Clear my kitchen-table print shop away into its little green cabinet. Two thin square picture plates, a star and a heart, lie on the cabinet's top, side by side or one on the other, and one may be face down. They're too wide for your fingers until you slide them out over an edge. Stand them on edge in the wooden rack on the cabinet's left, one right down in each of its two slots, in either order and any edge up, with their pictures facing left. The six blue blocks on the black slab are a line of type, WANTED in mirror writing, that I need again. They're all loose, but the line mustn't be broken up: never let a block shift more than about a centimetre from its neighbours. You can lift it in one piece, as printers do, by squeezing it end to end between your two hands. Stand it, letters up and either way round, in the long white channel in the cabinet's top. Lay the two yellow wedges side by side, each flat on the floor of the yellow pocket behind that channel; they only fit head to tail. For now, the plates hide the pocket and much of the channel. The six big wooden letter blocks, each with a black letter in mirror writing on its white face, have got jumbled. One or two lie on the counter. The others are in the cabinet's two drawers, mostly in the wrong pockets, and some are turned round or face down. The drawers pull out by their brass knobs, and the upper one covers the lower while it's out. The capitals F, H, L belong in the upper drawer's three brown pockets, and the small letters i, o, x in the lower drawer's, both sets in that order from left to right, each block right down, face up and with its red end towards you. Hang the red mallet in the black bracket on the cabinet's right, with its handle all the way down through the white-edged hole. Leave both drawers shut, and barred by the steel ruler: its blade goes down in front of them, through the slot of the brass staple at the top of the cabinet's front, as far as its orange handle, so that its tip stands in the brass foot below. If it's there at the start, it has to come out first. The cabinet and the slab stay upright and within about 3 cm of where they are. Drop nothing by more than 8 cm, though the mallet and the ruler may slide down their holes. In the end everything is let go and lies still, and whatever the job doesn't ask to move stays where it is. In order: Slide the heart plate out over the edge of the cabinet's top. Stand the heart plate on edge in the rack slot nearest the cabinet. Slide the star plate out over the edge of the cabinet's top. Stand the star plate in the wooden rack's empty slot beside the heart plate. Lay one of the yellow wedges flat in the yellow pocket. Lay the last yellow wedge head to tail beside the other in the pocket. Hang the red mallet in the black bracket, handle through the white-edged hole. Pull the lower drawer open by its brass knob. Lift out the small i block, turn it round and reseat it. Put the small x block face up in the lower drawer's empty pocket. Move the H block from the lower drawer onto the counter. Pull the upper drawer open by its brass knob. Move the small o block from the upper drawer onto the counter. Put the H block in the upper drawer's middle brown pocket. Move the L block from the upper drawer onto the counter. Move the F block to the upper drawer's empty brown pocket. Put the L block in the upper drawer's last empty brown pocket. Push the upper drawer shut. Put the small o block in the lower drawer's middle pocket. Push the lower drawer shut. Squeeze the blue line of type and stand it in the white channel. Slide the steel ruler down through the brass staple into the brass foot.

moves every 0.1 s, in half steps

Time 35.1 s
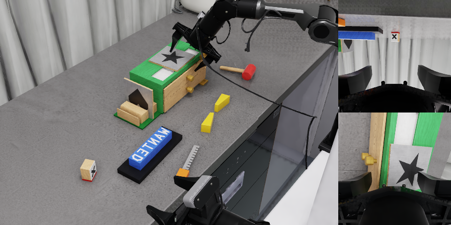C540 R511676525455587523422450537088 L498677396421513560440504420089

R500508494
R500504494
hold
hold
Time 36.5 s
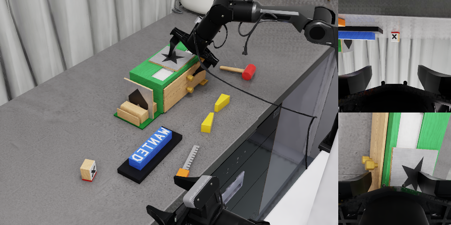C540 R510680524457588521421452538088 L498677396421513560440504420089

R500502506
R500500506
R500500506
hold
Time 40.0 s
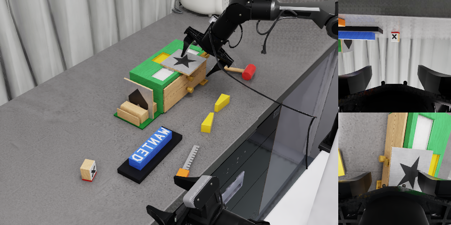C540 R520676518456587521422451539089 L498677396421513560440504420089

hold
R512494495506496513500
R525490495508494528500
R529482494509494539500
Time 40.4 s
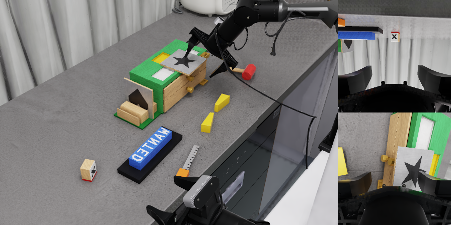C540 R523676517449583522425445536089 L498677396421513560440504420089

R526474497510496546500
R522470498511498548500
R522470498511498548500
R520468499513498549486
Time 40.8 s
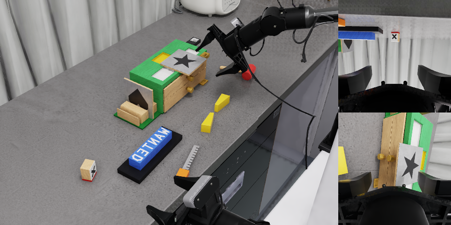C540 R529672516430567525439426530085 L498677396421513560440504420089

R520468499513500549486
R521466500514502548474
R524464501514502548480
R528472505516504550473
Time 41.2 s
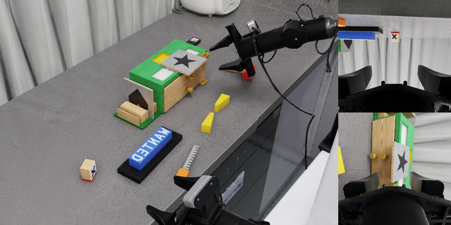C540 R534668514417547529459412524052 L498677396421513560440504420089

R531480508517506548481
R511502517518508543485
R491514523517508536493
R481520527515508527500
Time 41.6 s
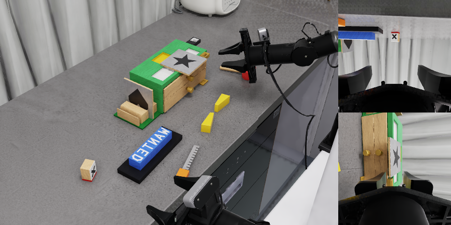C540 R537669516410527535477404516033 L498677396421513560440504420089

R481514518510506518500
R482512515510506515500
R480512514509504514500
R480514514509504514500
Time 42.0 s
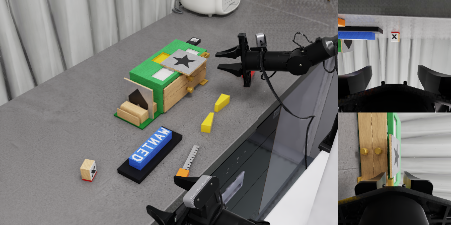C540 R535672518410521538483402513033 L498677396421513560440504420089

R485512513507504512500
R485512510509504511500
R485510510509504511500
R486510512509504511500
